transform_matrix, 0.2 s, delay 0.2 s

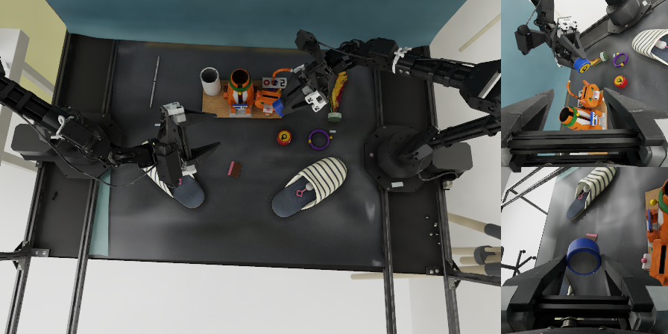R 78 -103 196, -45 75 -49, 82 12 -56, 41. L -31 61 279, 41 -87 -27, -72 -13 -68, 61. Camera -269 -23 943, 23 0 -97, 4 -100 1
right matrix: 0.360 0.820 -0.445 0.078 0.647 0.124 0.752 -0.103 0.672 -0.559 -0.485 0.196; gripper: 0.041
left matrix: -0.560 -0.723 0.406 -0.031 -0.470 -0.126 -0.873 0.061 0.682 -0.680 -0.269 0.279; gripper: 0.061

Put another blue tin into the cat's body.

right matrix: 0.529 0.704 -0.474 0.046 0.426 0.263 0.866 -0.060 0.734 -0.660 -0.161 0.229; gripper: 0.029
left matrix: -0.561 -0.722 0.405 -0.031 -0.470 -0.126 -0.874 0.061 0.682 -0.680 -0.269 0.280; gripper: 0.062
